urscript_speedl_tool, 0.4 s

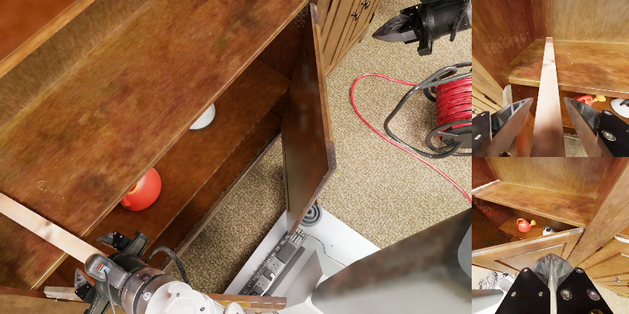R 290 633 523, -74 65 18, 24 0 97, 0. L -252 708 102, -73 56 39, 47 0 88, 56. Camera 702, 0 92 38, 100 0 0

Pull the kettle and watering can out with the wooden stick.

speedl(in_tool([0.000, 0.000, 0.000, 0.00, 0.00, 0.00]), a=5) # right
rq_move(255) # right
speedl(in_tool([-0.004, 0.000, 0.025, 0.00, 0.00, 0.00]), a=5) # left
rq_move(104) # left
